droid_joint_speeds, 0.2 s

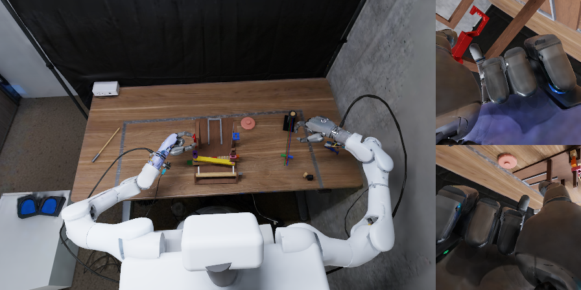R joints -69 -66 22 -82 0 50 36, 492 -369 274, 16 39 -91, -95 -20 -25, 22, tips -59 -150 235, -56 -178 235, -27 -148 136, -6 -149 133, 15 -156 127. L joints 17 70 84 -100 -25 -33 28, 518 94 209, 8 -97 -24, 99 9 -4, 21, tips -52 157 227, -51 184 227, -23 156 128, -5 159 123, 14 165 116. Camera -113 17 1304, 48 -2 -87, -4 -100 0

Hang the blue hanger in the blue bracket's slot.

[0.41, -0.26, -0.46, 0.42, 0.17, -0.16, 0.20, 0.75, 0.000, 0.000, 0.000, 0.000, 0.000, 0.000, 0.000, 0.000, 0.000, 0.000, 0.000, 0.000, 0.000, 0.000, 0.000, 0.00, 0.11, 0.00, 0.02, -0.05, -0.12, -0.07, 0.75, 0.000, 0.000, 0.000, 0.000, 0.000, 0.000, 0.000, 0.000, 0.000, 0.000, 0.000, 0.000, 0.000, 0.000, 0.000]
